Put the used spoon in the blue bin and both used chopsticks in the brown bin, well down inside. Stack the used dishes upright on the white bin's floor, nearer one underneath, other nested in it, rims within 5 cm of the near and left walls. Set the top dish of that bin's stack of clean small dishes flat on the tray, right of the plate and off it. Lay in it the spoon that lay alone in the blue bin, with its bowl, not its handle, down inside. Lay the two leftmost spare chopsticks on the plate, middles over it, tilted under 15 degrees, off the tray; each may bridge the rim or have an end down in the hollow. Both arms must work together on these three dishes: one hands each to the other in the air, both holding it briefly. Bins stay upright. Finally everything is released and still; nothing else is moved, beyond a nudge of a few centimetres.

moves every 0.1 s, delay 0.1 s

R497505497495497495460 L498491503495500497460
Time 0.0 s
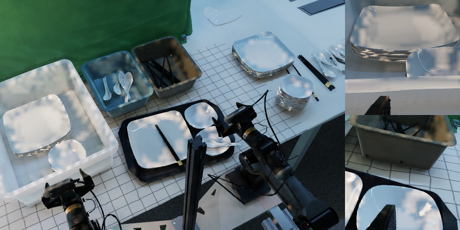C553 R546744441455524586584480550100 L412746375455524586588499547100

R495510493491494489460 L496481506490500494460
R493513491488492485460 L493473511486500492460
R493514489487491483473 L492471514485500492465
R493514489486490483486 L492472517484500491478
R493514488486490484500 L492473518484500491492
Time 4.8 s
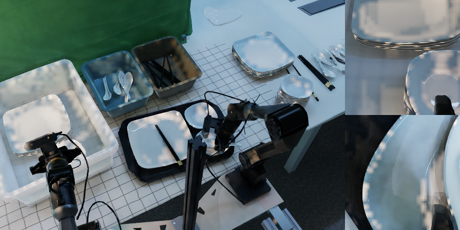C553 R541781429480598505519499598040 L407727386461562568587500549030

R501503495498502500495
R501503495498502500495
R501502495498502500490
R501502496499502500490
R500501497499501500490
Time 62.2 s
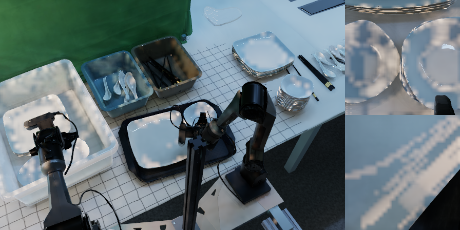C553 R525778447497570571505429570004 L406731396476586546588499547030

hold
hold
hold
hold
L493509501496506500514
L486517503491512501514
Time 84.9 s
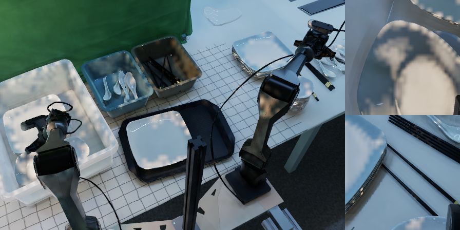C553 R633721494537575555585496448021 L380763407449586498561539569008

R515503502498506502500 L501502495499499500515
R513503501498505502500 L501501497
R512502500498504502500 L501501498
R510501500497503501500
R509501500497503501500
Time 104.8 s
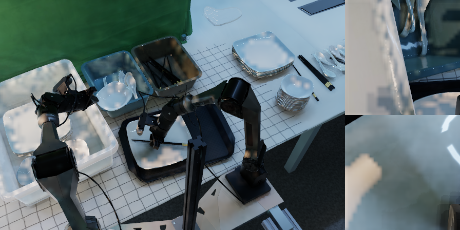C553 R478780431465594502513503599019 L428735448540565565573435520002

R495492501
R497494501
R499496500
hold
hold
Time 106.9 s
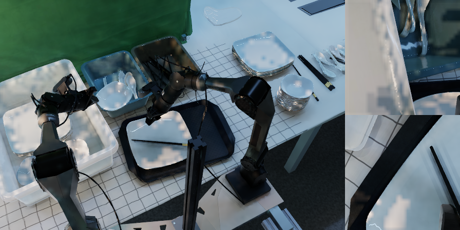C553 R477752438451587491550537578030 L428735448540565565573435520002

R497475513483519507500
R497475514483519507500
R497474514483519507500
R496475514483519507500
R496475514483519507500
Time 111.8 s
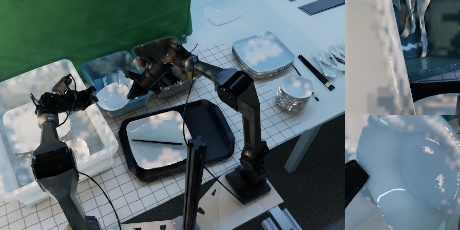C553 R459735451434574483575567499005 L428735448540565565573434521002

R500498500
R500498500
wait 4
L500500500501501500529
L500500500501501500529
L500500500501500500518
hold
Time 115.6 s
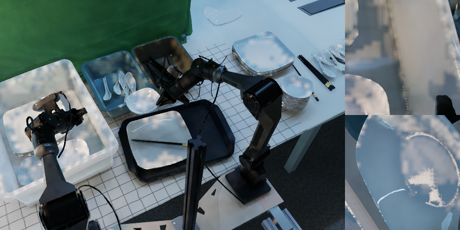C553 R486745451434575497574564482005 L418725417509574566587462531029

R539511502501510500497 L486498461499493516500
R539512502501510500497 L486498461499493516500
R540513501501511500497 L486497461499493516500
R540513500501511500497 L487497462499493516500
R540514499502511499497 L487497462500494516500
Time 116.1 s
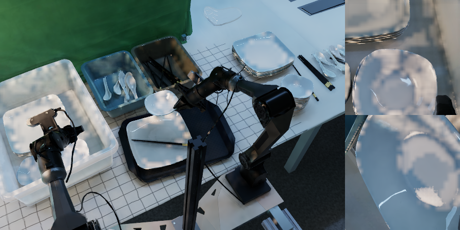C553 R503751451435576507572564472005 L413724400487575565590482539029

R540515499502511499497 L486498460500493516500
R540515499501511499497 L487498460499494516500
R540516498501511499497 L490498474499495510500
R540517497501512499497 L494499486499497505500
R538516496502511499497 L497499494
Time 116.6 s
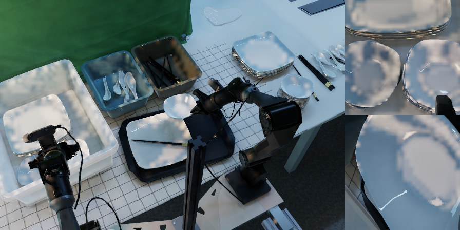C553 R519757450438577518567563462005 L409723386468569565589499545029

R537519496502511499497 L498501497
R534520496501510498497 L498500498
R528518496501509499497 L498500498
R521518496501507499497 L498500498
R515518497501505499497 L498500498
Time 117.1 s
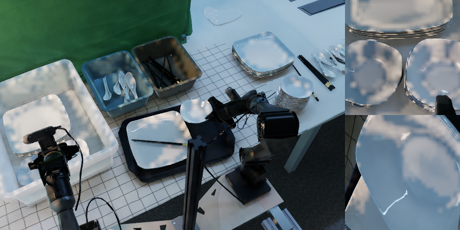C553 R533765449444578529562562453005 L409723386468569564589499545029

R512516497500504500497
R509513497499503500497
R505513497
R502512498
R501512498
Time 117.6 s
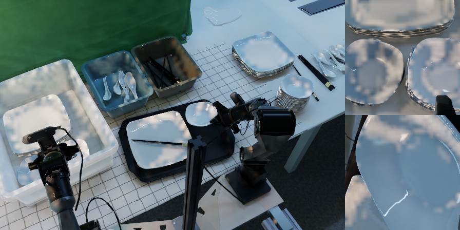C553 R537770449446578532561563452005 L409723385467570564589500546029

R500511498
R500511497
R500511497
R500509496
R499506496
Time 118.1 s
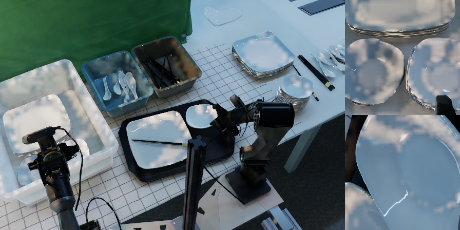C553 R538774449447578533561562451005 L409723385467570564589500546029

R499503496
R499502496499500501527
R499502496499500501527
R499502496498500501518
R499502496
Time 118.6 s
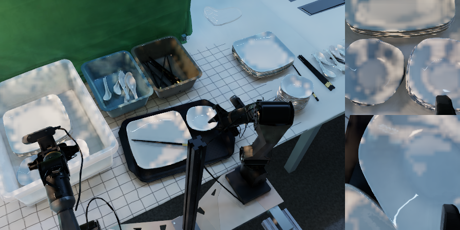C553 R538775449447578533561563451029 L409723385467570564589500546029

R499501497
R499501497
R499501498
hold
hold
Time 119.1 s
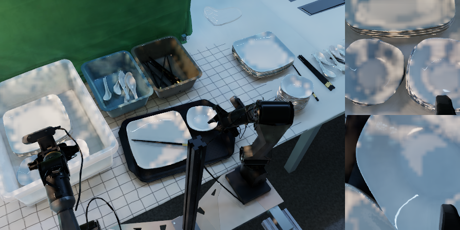C553 R538775448446578533560562450030 L409723385467570564589500546029

hold
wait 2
R501487500501499500500
R502474499501498499500
R490467508503495498491
R477466517504493497491
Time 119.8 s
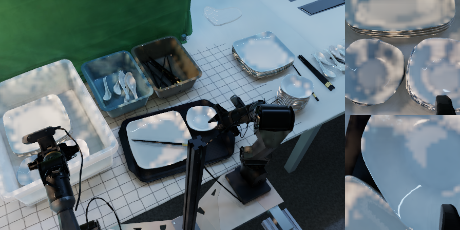C553 R538771447446578531561562451028 L409723385467570564589500546029

R468471522505492497495
R465476525506493497500
R465481526506494497500
R465484527507495496500
R463484526507495497500
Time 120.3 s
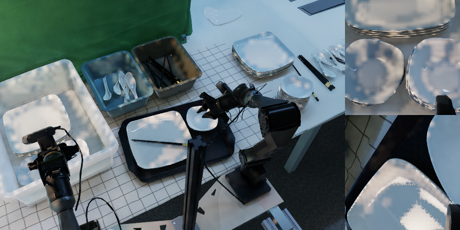C553 R524762454445579527569561461022 L409723385467570564589500546029

R462484526508495497500
R474488520506497498500
R473488520507497498500
R468488521507496498500
R461485524508495498500
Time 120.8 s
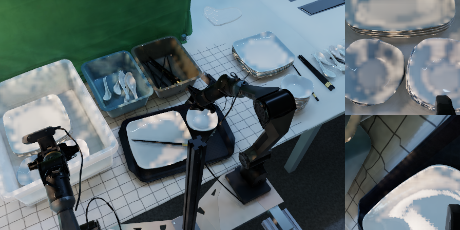C553 R512759461446580526574560468022 L409723385467570564589500546029

R472487518507497499500
R471487518507497499500
R466487519508497499500
R459486522509496499500
R457486522509496499500
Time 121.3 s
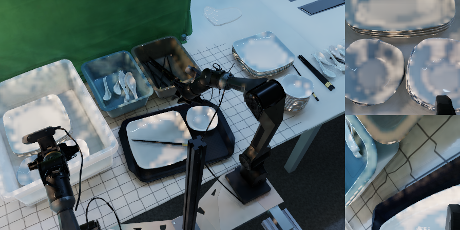C553 R499757467448581527578558476022 L409723385467570564589500546029

R456486522510495500500
R455486521510495500500
R454486520510495500500
R453487519510495500500
R453488518509495500500
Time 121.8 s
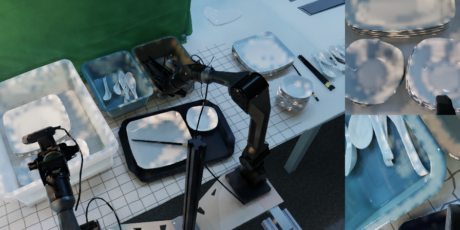C553 R483755475449581530582556487022 L409723385467570564589500546029

R453490517509495499500
R453492515509495499500
R452494513509495499500
R452496512509495499500
R453498511510496499500
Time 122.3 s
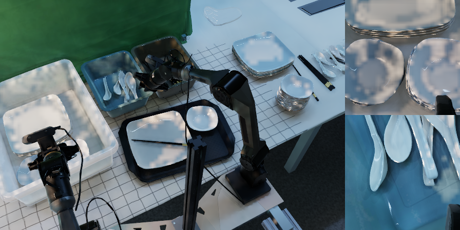C553 R465756481451580534585553497022 L409723385467570564589500546029

R453498510510496499500
R453500510510496499500
R455501509510495500500
R459500507509496500500
R469497505507497501500
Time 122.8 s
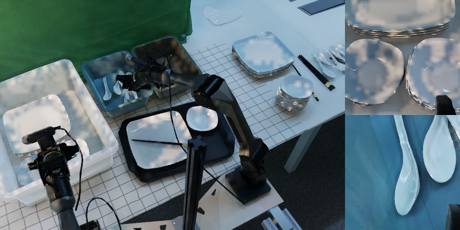C553 R448762486453578540587549507022 L409723385467570564589500546029

R474497504506498501500
R477497503505498502500
R479497503505498502500
R481496501505497502500
R483494500504498502500
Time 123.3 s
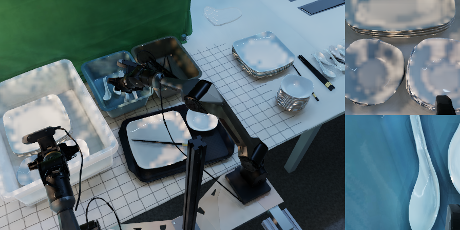C553 R441766488454577543588546511022 L409723385467570564589500546029

R484492500504498502500
R484492500504498503500
R485492500504498503500
R485492500504498503500
R486491499504498503500
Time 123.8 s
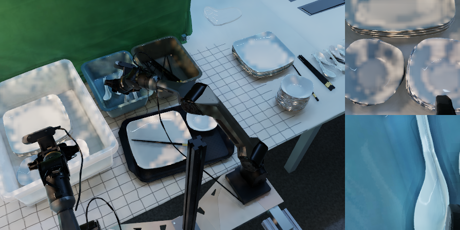C553 R438769490454577545588545513022 L409723385467570564589500546029

R489489498503498503500
R491487498503498503500
R491486498502498503500
R491486498502498503500
R492487498502498503500
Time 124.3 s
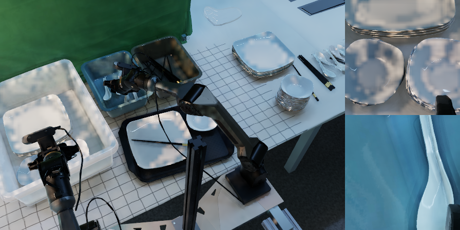C553 R436769490454576545588545514022 L409723385467570564589500546029

R493490497502498502500
R495492497
R496493499
R498495500
R499495501
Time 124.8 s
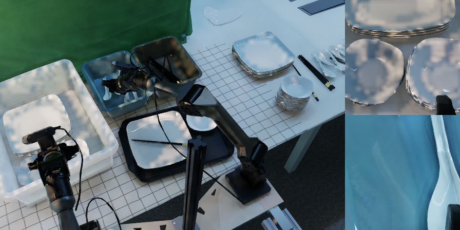C553 R435768489453575545588546516022 L409723385467570564589500546029

R499496501
R499497501
R500498501
hold
hold
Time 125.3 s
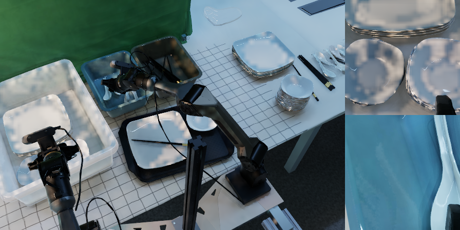C553 R434766489452575546587546516022 L409723385467570564589500546029

hold
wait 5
R498514501497499500500
R495527503495498499500
R492535503494497499500
R493539506494498498500
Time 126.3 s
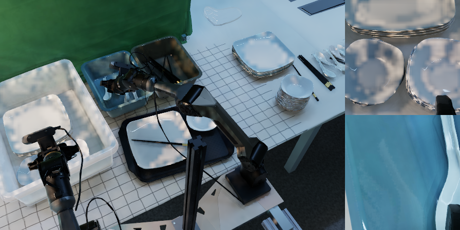C553 R432769489450575543586547517022 L409723385467570564589500546029

R495534509495499498500
R495527509497500498500
R498517507
R501510504
R503506502498500499494
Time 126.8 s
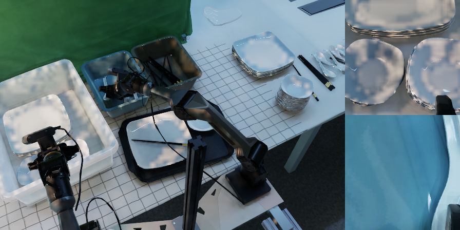C553 R429780491450577539586547517022 L409723385467570564589500546029

R503504502499501499494
R503504503499501499490
R503504503499501499491
R503504503499501499494
R503503502
